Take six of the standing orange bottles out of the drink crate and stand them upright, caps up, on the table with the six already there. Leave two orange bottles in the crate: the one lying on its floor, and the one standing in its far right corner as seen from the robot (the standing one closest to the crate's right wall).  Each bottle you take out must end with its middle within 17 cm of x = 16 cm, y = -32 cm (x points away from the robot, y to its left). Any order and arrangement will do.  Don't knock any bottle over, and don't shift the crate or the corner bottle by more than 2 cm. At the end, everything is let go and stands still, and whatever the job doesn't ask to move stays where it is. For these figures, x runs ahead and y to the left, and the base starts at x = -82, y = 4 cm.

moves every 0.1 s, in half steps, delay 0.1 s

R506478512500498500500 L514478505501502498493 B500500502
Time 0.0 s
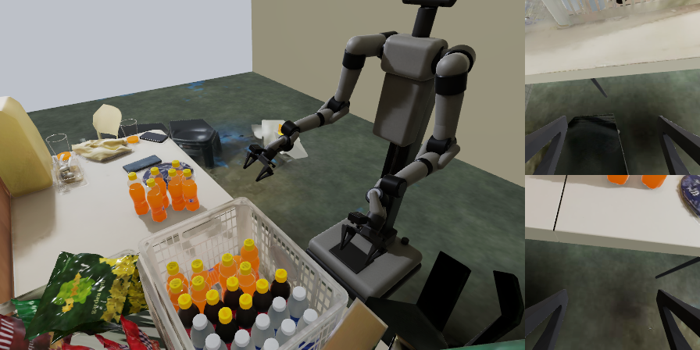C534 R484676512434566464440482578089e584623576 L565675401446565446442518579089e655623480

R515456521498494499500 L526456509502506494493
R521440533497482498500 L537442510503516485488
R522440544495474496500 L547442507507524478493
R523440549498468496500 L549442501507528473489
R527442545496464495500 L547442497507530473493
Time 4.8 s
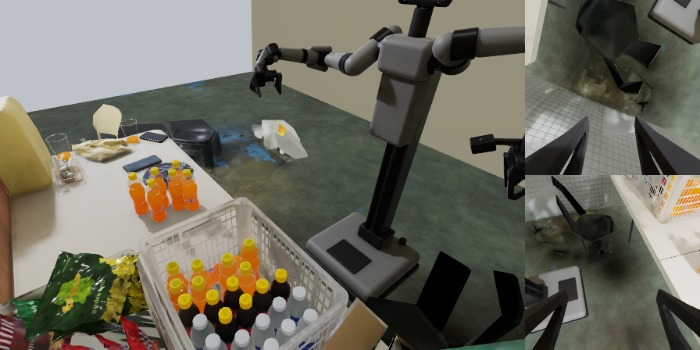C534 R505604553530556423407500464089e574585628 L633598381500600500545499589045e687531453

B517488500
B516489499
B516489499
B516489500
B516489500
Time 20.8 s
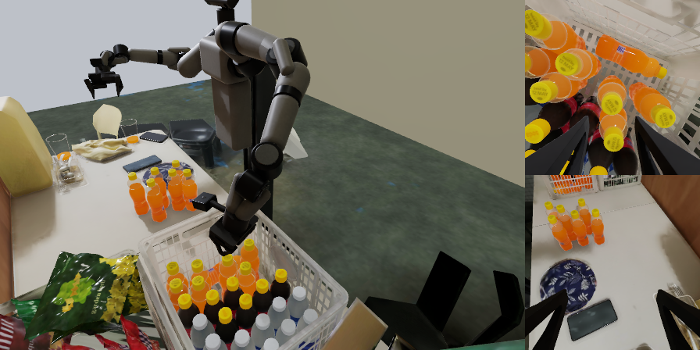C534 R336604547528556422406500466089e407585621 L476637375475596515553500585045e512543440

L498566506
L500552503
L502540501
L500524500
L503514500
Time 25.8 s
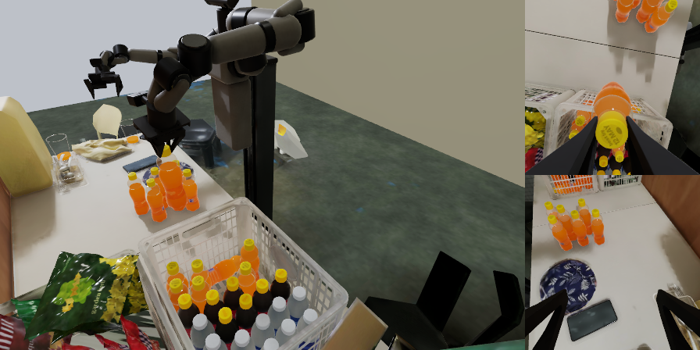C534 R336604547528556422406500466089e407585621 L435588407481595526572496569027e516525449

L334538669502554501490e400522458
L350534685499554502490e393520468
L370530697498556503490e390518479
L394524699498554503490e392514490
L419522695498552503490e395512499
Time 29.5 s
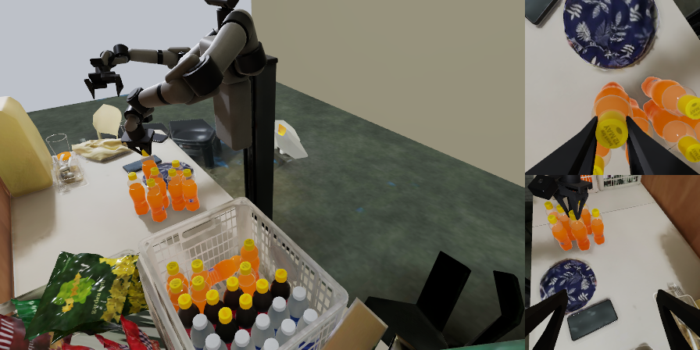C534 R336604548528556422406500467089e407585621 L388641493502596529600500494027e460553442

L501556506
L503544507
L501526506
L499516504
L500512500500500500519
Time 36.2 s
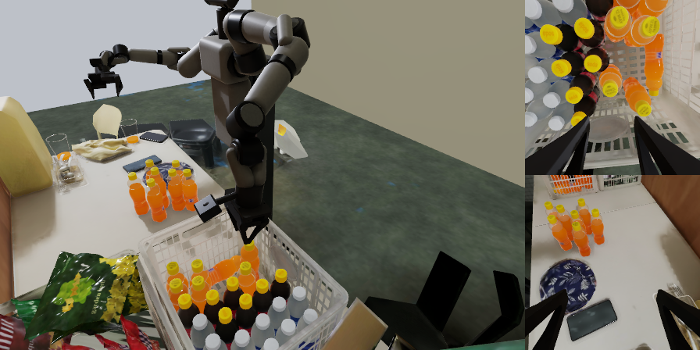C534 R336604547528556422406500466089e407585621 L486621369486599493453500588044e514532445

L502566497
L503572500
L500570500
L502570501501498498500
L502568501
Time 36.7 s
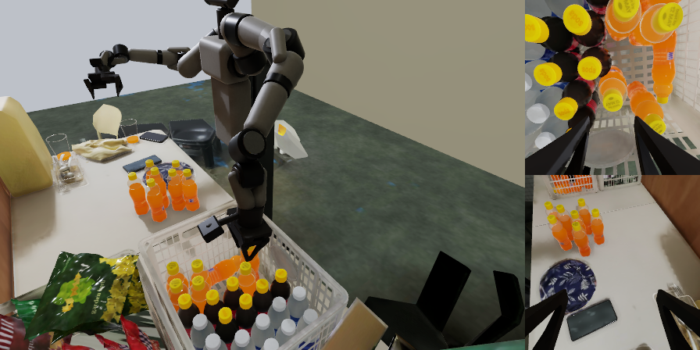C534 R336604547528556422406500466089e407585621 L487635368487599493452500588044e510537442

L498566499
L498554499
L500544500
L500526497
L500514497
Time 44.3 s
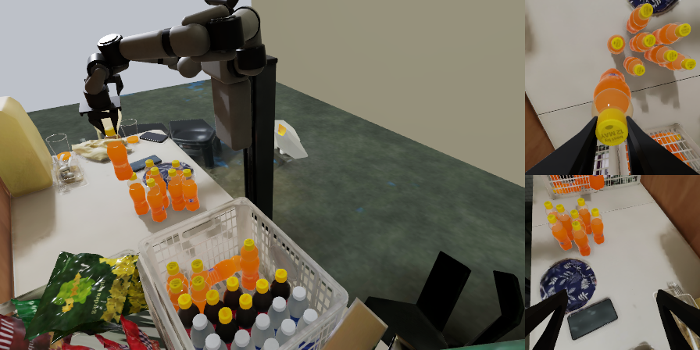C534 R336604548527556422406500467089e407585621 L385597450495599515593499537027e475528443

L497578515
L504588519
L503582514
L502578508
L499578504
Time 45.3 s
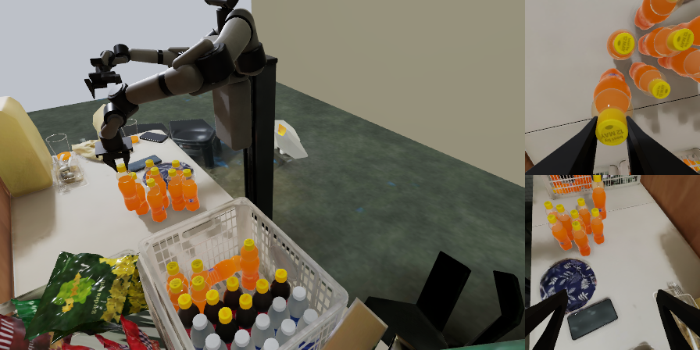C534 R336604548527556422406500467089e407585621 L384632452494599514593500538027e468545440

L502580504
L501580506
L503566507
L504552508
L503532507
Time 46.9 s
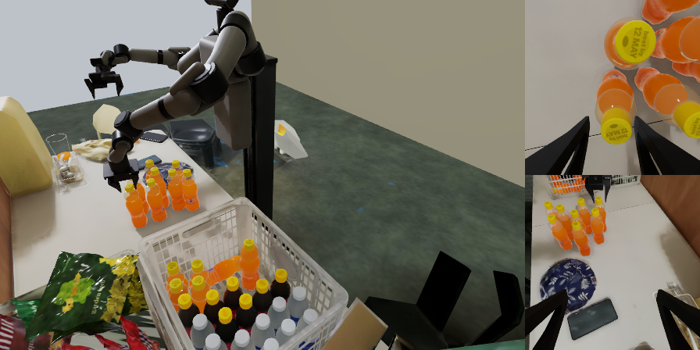C534 R336604548527556422406500467089e407585621 L383649453494599514593500537044e464555440

L515442486
L526438469
L533434460
L539426444
L543420438
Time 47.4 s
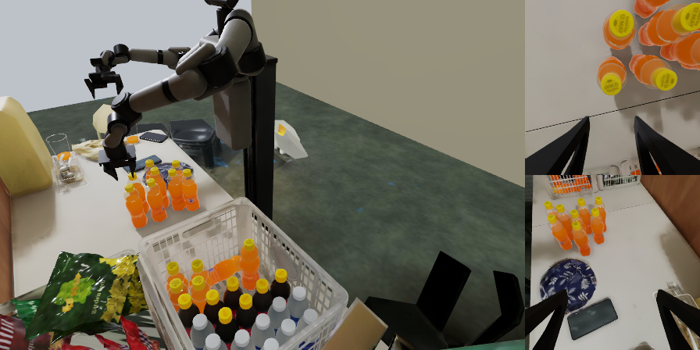C534 R336604548527556422406500467089e407585621 L388633446495599514593500536044e471544439

L546414434
L546414437
L531450463
L513486492
L505508511
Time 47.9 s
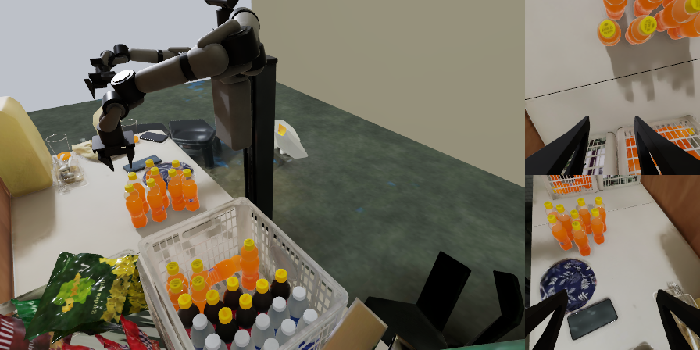C534 R336604548528556422406500467089e407585621 L396615431493599512592502538044e484534440

L502510514
L505510513
L506510512
L505510511
L505510511
L505510511
L505510511
L505510511
L507510507
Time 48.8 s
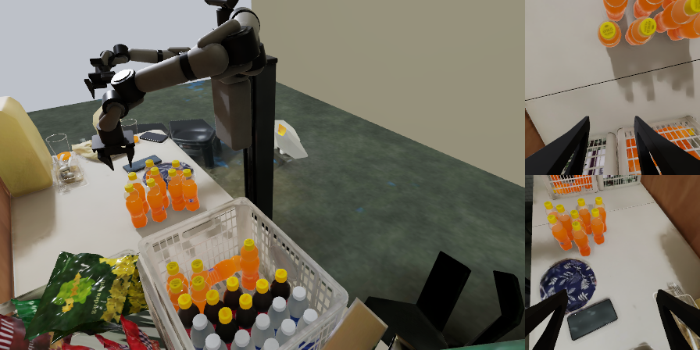C534 R336604548528556422406500467089e407585621 L396615431493599512592501538044e484534440

L507508505
L503504502
hold
hold
L515504469503486500500e508502499
L556514388506448499500e534504497
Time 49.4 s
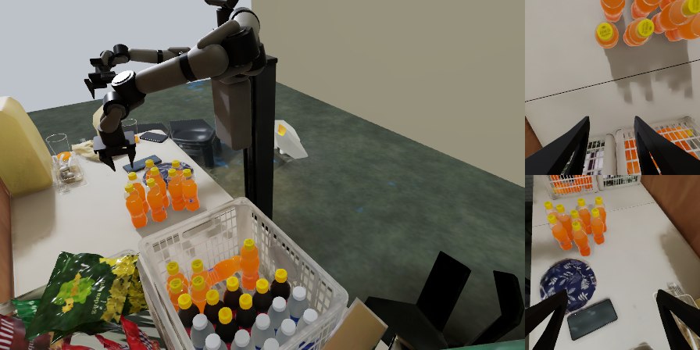C534 R336604548528556422406500467089e407585621 L397616432494599514592500538044e485534440

L626526285504400501500e564506496
L608518324500422500500e553502498
L659516316498414496500e559500502
L702512314500396500500e564500506
L672508350495418497500e551498507
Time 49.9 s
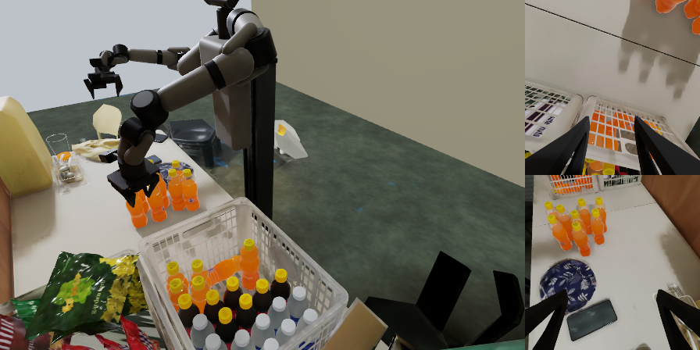C534 R336604548528556422406500466089e407585621 L423620395485598512549497587044e495535439

L682502379493430493500e548494509
L612498434497452501500e527498507
L581496452496468499500e518498505
L534496480497488498500
L498498496
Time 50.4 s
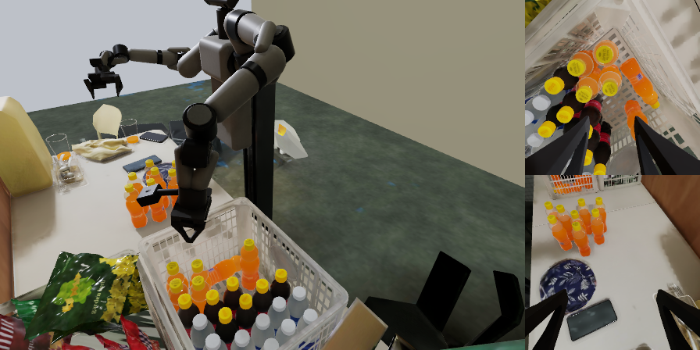C534 R336604547528556422406500466089e407585621 L458621371485599501503499600044e504534441

L493498500
L501496496
L501496496
L501496496
L503494495
L503494495
L501496496
L500496497
L501496496
L501496496
L501496496
L506520495
L513542492
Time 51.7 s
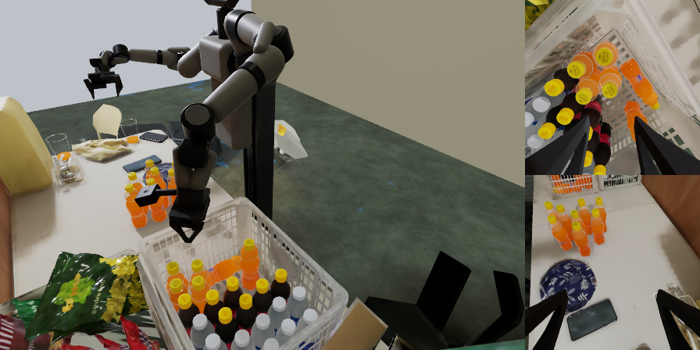C534 R336604547528556422406500466089e407585621 L456621371485599501503499600044e504535441

L515562493
L510568497
L501566498
L500564497
L501566498
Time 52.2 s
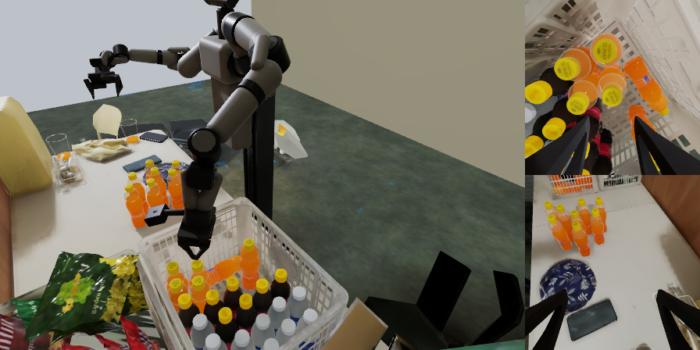C534 R336604547528556422406500466089e407585621 L459635370486599501503500600044e501541438

L498566499
L498554499
L498540499
L500522497
L499510494
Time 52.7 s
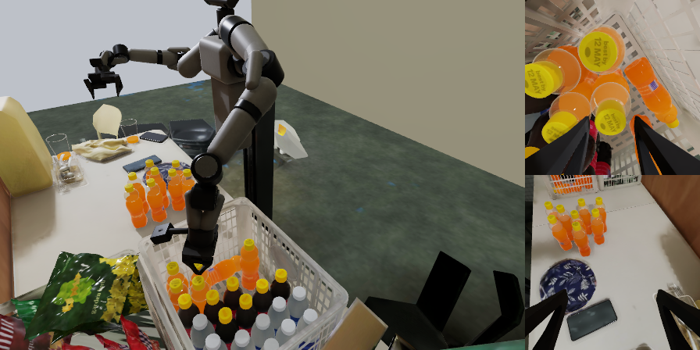C534 R336604547528556422406500466089e407585621 L459648371486599501503499600044e498548436

L499504494498500503460
L499500494498500503460
L501500496499500502471
L500500497500500500474
L500500497500500500474
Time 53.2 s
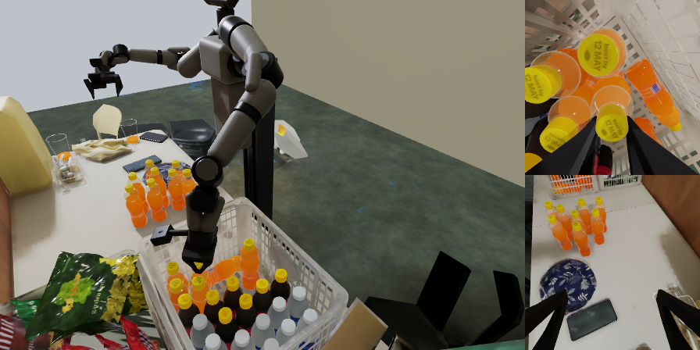C534 R336604547528556422406500466089e407585621 L458649370485599501503500600027e498548436

L502498497498498499474
L504480501
L505462503
L501430508
L506404502
L502380494
L499372492498500503490
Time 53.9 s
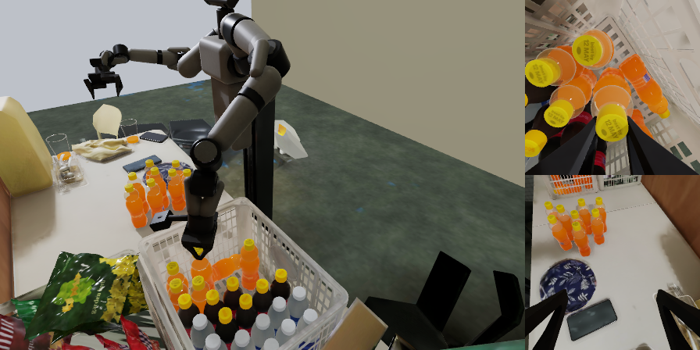C534 R336604547528556422406500466089e407585621 L459638374486599502503498600027e502541439

L499370492498512503490
L502372490496522502490
L501374491496528502490
L499378494497530500490
L492388504497528500490
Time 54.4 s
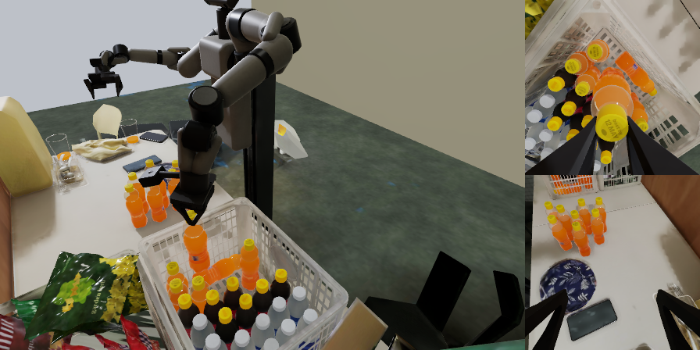C534 R336604547528556422406500466089e407585621 L459610374486599506518497598027e509530445

L484394508495526504490
L476402520495526504490
L472406529496526502490
L460404543496524502490
L453402553496520502490
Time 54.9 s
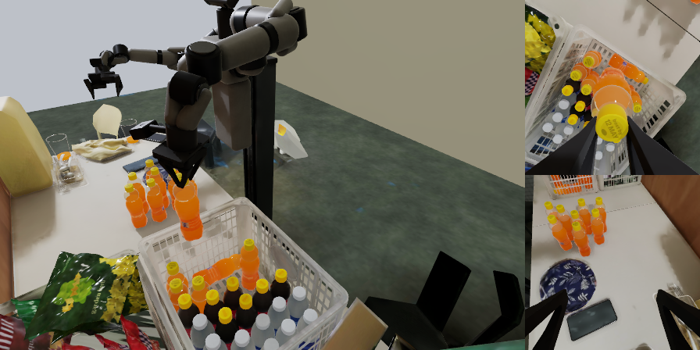C534 R336604547528556422406500466089e407585621 L455588380488599509540497592027e513524449

L470434533496512502490
L488468506496504502490
L502492494
L503496495
L503494495
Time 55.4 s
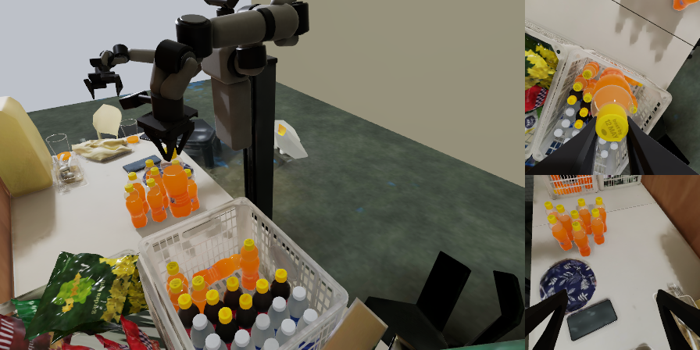C534 R336604547528556422406500466089e407585621 L450579386487599509547498588027e514521452

L502494494
L502494494
L502494494
L505494493
L505494493
L501494496
L501494496
L501494496
L491496499497502500490e497500498
L461504507497508498490e481502489
L416516522496520495490e456506476
L367532546497532493490e427512465
L332544572499540492490e406518460
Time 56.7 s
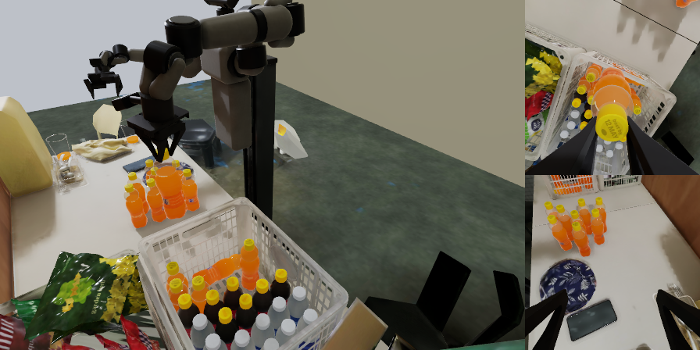C534 R336604547528556422406500466089e406585621 L442580388491599508553498585027e509522449

L315552599500546493490e393526461
L307556623501550496490e383534469
L309558646501552498490e377540477
L319554666502552501490e376544488
L335546682502550504490e381546499
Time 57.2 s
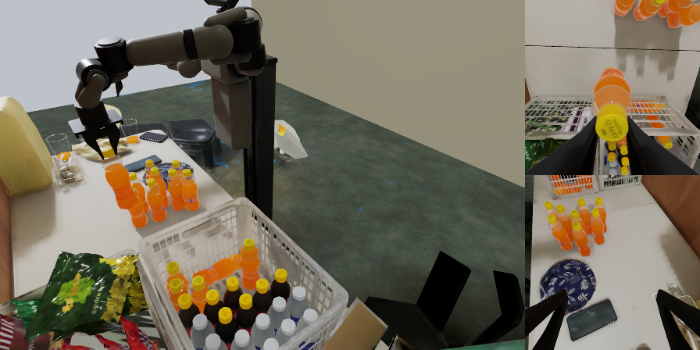C534 R336604547528556422406500466089e407585621 L398594414499600510581495558027e483529442

L356536683504546505490e390546510
L381526676507540507490e402542517
L411516655507532507490e423536519
L436508622504524508490e444528517
L462502571503514507490e468516511
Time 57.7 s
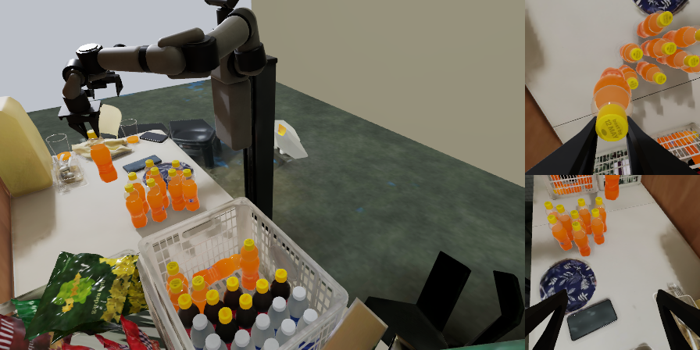C534 R336604548528556422406500467089e407585621 L368601456499599514596497527027e459539444

L483498527500506503490e487506505
L495496504
L497494501
L497496501
L498496499
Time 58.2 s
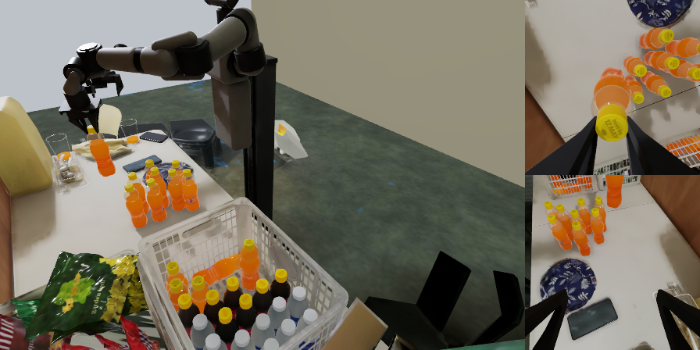C534 R336604548527556422406500467089e407585621 L364602462498599515598499522027e455541445

L498496499
L498496499
L497496501
L498496499
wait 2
L501522506
L502548511
L504568512
L506576512
L500572510
L499568509
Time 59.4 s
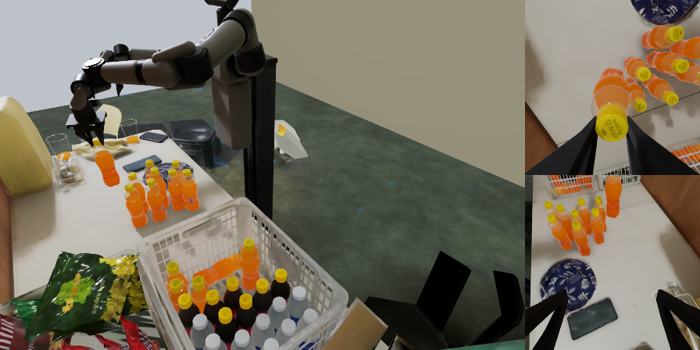C534 R336604548528556422406500467089e407585621 L365614463498599515597498523027e454547444

L499568504
L501572503
L501574503
L501572506
L500572507
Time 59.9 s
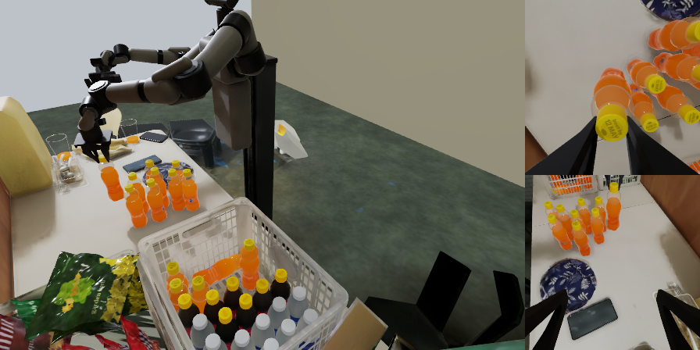C534 R336604548528556422406500467089e407585621 L365631463498599515597499524027e452555445

L500570507
L500570507
L501570506
L500558507
L500544507
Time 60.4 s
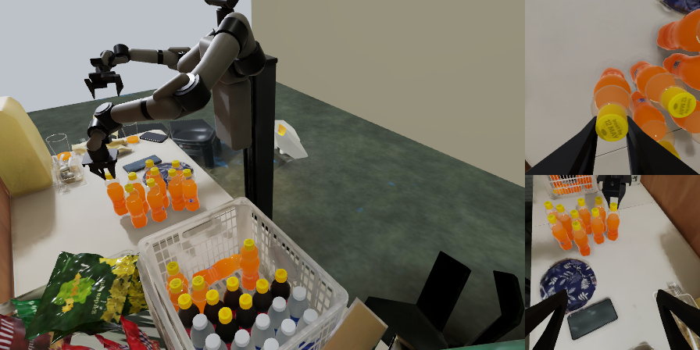C534 R336604548528556422406500467089e407585621 L365647463498599514597499524027e450564446

L499524509
L498514506
L501510503501502503519
L501508503501500503519
L501508503500500500517
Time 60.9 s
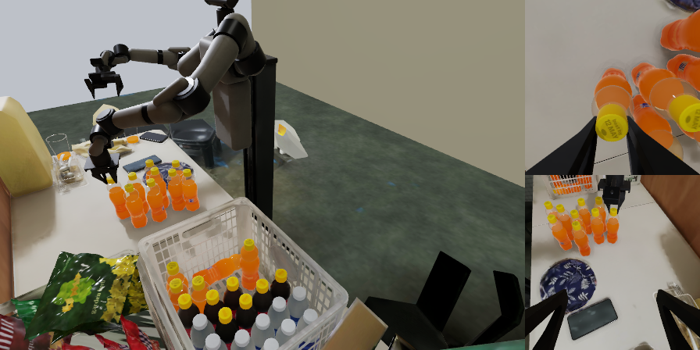C534 R336604548528556422406500467089e407585621 L365651463497599515597499523035e449567447

L501506506
L503506502
L503504502
L503504502
L503482502
L503460502
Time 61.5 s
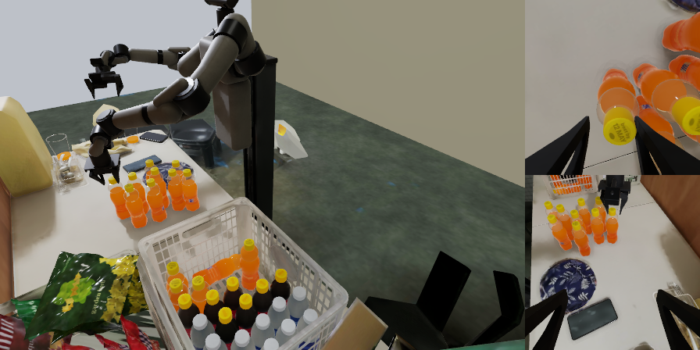C534 R336604548528556422406500467089e407585621 L364651463497599515597499523044e449566447

L507440497
L510434485
L524434466
L531430456
L540422443
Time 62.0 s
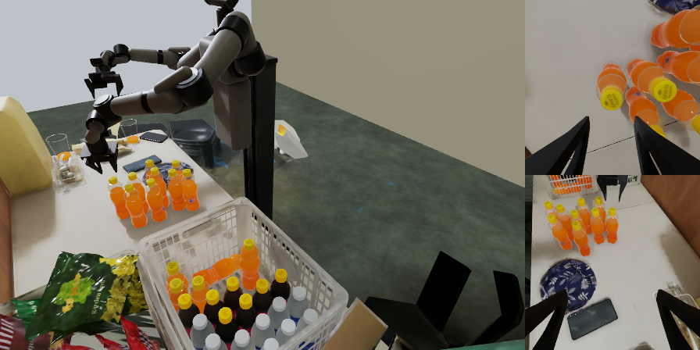C534 R336604548528556422406500467089e407585621 L367638461498599515597499522044e454558444

L545414436
L547410435
L547410435
L529446462
L511482488
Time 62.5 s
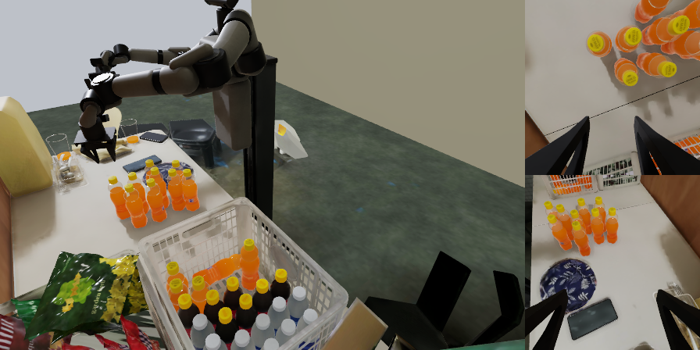C534 R336604548528556422406500467089e407585621 L377617445497599514597499524044e467546439

L502504508
L502506511
L503506510
L504506508
L504506508
L504506508
L504506508
L504506508
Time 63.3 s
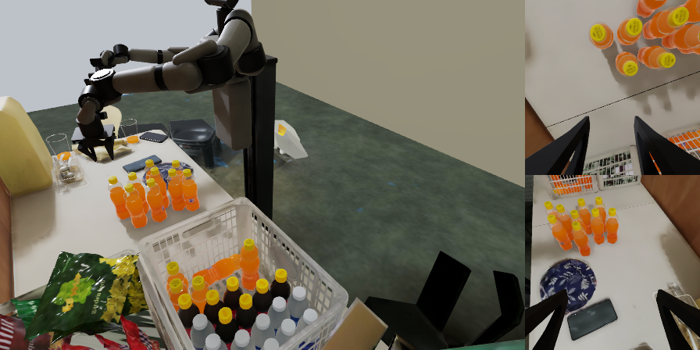C534 R336604548528556422406500467089e407585621 L378615443496599514597500524044e469544439

L504504505
hold
hold
hold
L509502477503492500500e510500497
L535510415508472499500e532502489
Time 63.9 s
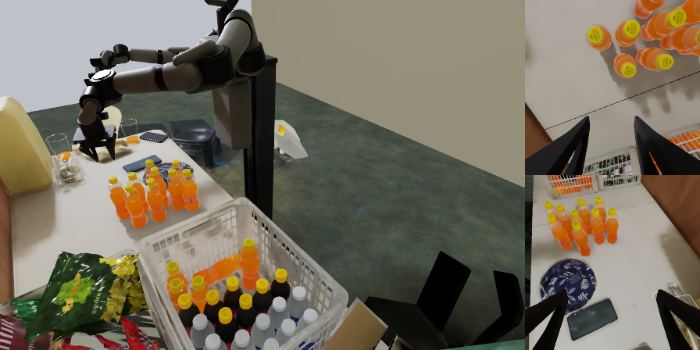C534 R336604548528556422406500467089e407585621 L378616445497599515597499524044e470544438

L579518331513444499500e563500483
L637518244513416499500e597496480
L604510321506442499500e567496488
L635504319503436502500e572492494
L680492301506422509500e584488498
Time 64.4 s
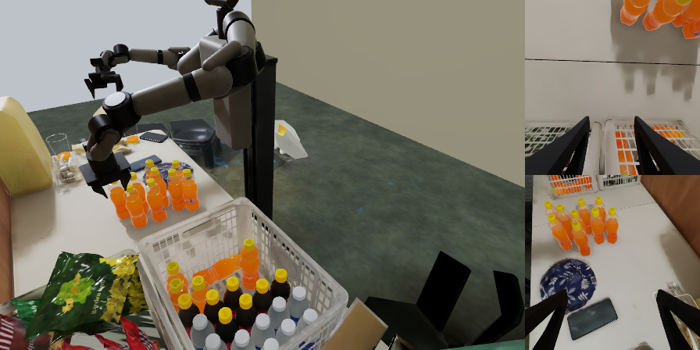C534 R336604548528556422406500466089e407585621 L401619407490597522577494564044e485544436

L659494331500436503500e568488501
L693482332496434499500e570482508
L683464362496438509500e565480511
L717456357491432509500e567476516
L673462396490450503500e550478516
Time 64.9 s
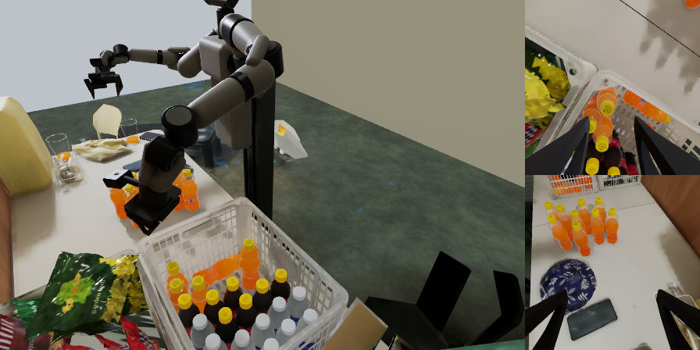C534 R336604548528556422406500467089e407585621 L443615368473596513531496595044e500541437

L565476460493480503500e518492505
L496496495
L487502501
L495500497
L501498496
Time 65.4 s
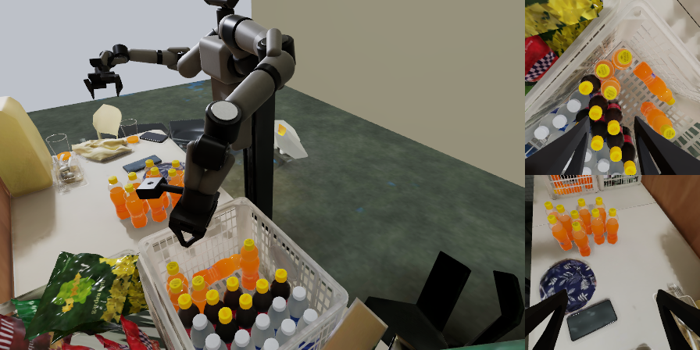C534 R336604547528556422406500466089e406585621 L459611359471596505516499599044e506538439

L501498496
L501498496
L501498496
L501498496
L501498496
L501498496
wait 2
L502526497
L503552495
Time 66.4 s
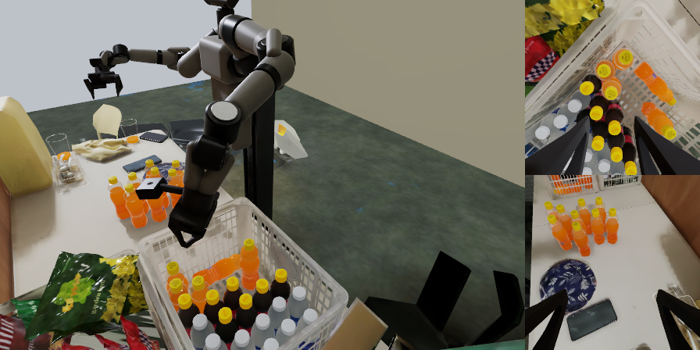C534 R336604547528556422406500466089e406585621 L459611359471596504516500599044e506539438

L502570497
L501572498
L497566498
L500568497
L500570500
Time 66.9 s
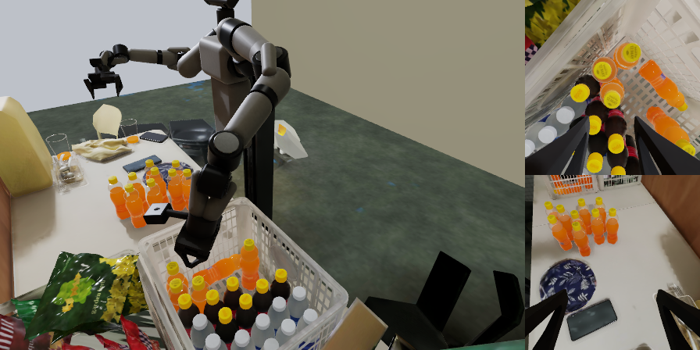C534 R336604547528556422406500466089e406585621 L460627358471596505515500599044e503546436

L503570500
L501570498
L501568498
L500560500
L502548501
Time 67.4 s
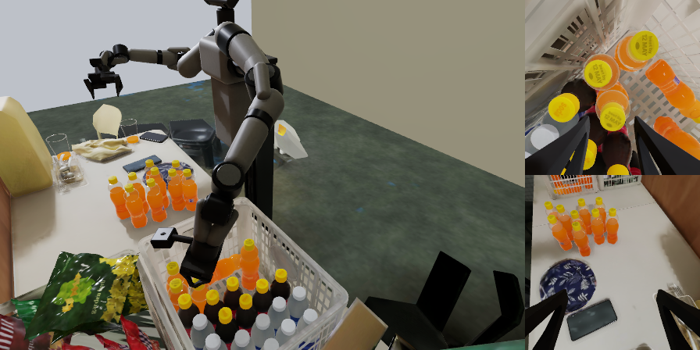C534 R336604547528556422406500466089e406585621 L459644358471596505515500599044e498555434

L501526498
L502512497
L502502494500502500460
L503498495500502500460
L504500498501500498471
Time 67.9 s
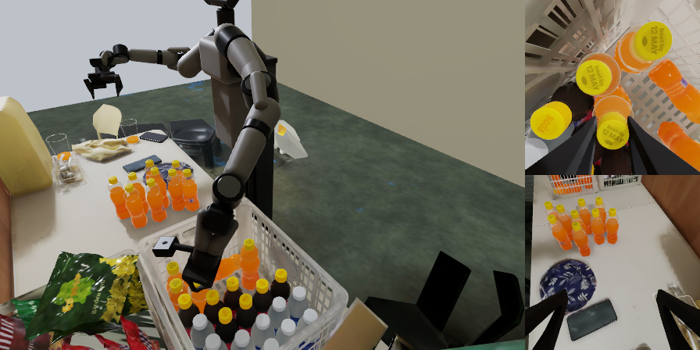C534 R336604547528556422406500466089e406585621 L459649358471595505516500599028e496559433

L503500500500500497474
L503500500498500499474
L503498500500500500474
L503494500
L503488500
L506480502
L505476506
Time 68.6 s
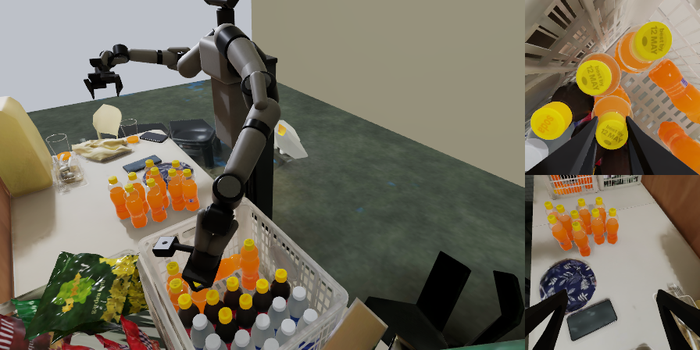C534 R336604547528556422406500466089e406585621 L459649359471595505516499599027e497559433

L508464503
L511456498
L512450496
L512448496
L510442497
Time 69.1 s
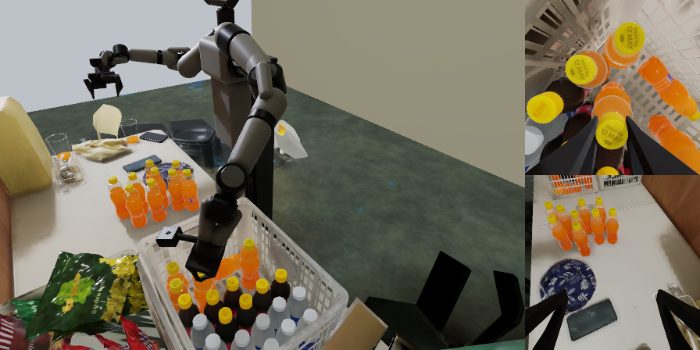C534 R336604547528556422406500466089e406585621 L461644362471595507517498599027e501553435

L508438496
L503418492
L500402493
L497378490496508502490
L499366492496516502490
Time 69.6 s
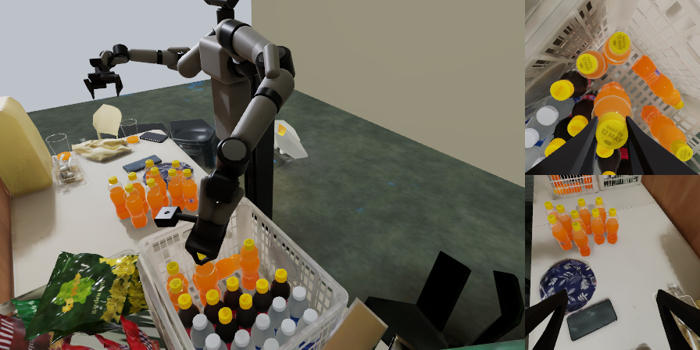C534 R336604547528556422406500466089e406585621 L463628362472596508517497598027e506544437

L502366494496524499490
L497368493496526502490
L488380504496526502490
L485394511496524502490
L480402528496524502490
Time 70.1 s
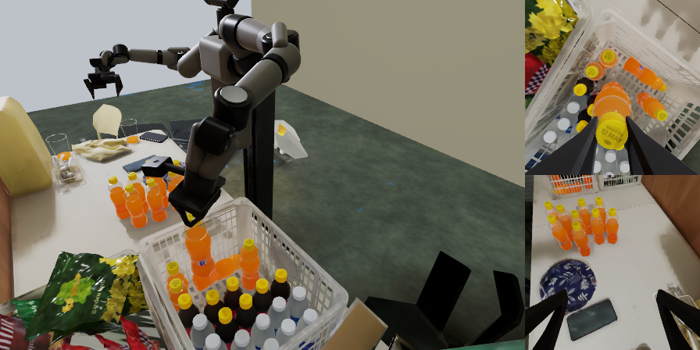C534 R336604547528556422406500466089e407585621 L461601364473595513536497593027e509535441

L468402539496524502490
L459398552496522502490
L457400558497520500490
L475432536497510500490
L496470509
